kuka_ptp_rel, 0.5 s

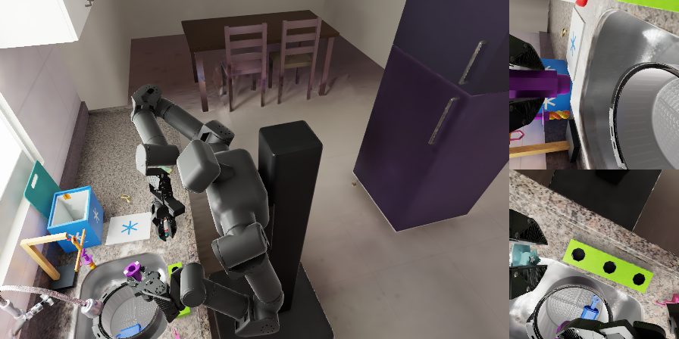R joints -122 -45 101 -152 -79 62 18, 246 -43 179, 8 25 -96, 88 43 18, 25. L joints 12 15 -8 -149 167 -57 56, 371 54 124, 50 -73 -46, 82 57 0, 33. Camera 96 690 1164, -19 -70 -69, -96 26 0

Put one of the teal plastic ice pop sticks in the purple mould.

R: PTP_REL {A1 2.59, A2 -12.61, A3 -7.00, A4 2.34, A5 -10.04, A6 -4.78, A7 -6.60}
R: GRIP(0.0)
L: GRIP(0.0)
